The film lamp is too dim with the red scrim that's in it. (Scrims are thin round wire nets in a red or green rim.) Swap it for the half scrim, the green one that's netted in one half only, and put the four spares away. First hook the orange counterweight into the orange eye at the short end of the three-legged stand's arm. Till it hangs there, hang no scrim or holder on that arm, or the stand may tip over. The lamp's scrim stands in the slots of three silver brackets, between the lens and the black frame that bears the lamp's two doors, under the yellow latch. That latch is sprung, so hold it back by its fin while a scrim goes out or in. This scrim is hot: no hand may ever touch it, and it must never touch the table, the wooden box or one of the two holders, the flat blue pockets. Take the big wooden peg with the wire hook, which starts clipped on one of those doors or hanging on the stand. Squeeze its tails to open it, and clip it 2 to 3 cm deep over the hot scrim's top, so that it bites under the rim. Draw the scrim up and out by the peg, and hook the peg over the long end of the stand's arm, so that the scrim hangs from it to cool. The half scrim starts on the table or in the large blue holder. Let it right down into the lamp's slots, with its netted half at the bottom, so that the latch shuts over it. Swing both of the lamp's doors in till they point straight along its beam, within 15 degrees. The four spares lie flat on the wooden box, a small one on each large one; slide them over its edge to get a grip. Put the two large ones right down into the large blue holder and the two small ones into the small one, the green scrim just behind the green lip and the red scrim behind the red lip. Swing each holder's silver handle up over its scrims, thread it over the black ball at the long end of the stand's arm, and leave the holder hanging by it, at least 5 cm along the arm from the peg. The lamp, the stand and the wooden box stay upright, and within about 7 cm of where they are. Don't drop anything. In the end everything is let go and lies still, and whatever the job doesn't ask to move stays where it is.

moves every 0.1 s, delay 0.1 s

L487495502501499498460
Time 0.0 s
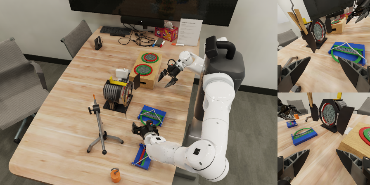C545 R536734502431557456449506586082e638707479 L494732416473541587595526517083e548649319

L475490504502498497460
L463486494502499499460
L459487482501500499460
L453488475501499499462
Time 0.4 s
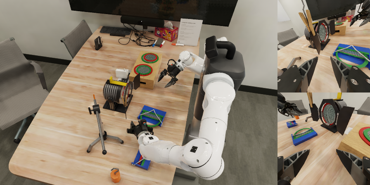C545 R536734502431557456449506586082e638707479 L484729415474540588596521519029e544649320

L452488475501500498478
L458490488501499497500
L465491501502498497500
L479494518503498495500
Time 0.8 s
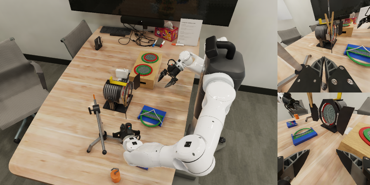C545 R536734502431557456449506586082e638707479 L468725408474539588596517520000e539648323

L486496528504496494500
L496498536504497494500
L501499539504497494500
L504498541504497494500
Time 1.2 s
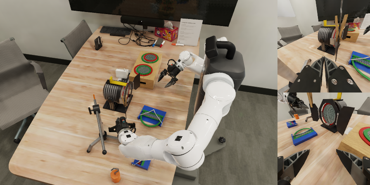C545 R536734502431557456449506586082e638707479 L462723420473536589596507527000e531649329

L505499541504497495500
L504499525503499497500
L503500509
hold
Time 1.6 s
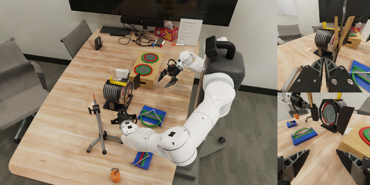C545 R536734502431557456449506586082e638707479 L463723432472534590595500530000e526650333

hold
L496505513
L493510526
L504508521
L514505507
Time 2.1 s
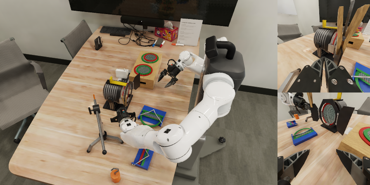C545 R536734502431557456449506586082e638707479 L462725438472534590595500530000e524652336

L521503499
L524501497
L525500499
L526499503
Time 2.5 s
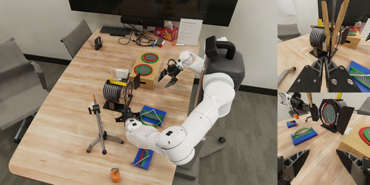C545 R536734502431557456449506586082e638707479 L470726438471534590595500530000e526652334

L525499509
L524499512
L522500516
L520501518
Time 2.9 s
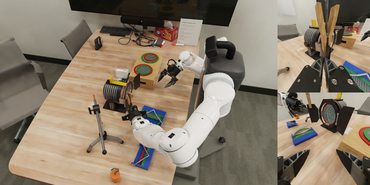C545 R536734502431557456449506586082e638707479 L478726442471534589595500531000e527652332

L517501520
L514500519
L509500512
L504499505
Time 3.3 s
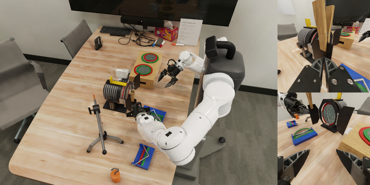C545 R536734502431557456449506586082e638707479 L484726448471534590595500531000e526652334

hold
hold
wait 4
L503496489
L505493477
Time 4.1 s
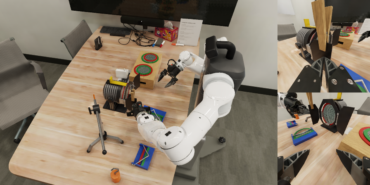C545 R536734502431557456449506586082e638707479 L485726448472534590596500530000e527652333

L503494458498492499540
L505494447497485498540
L505497439498478497540
L502500435498474496540
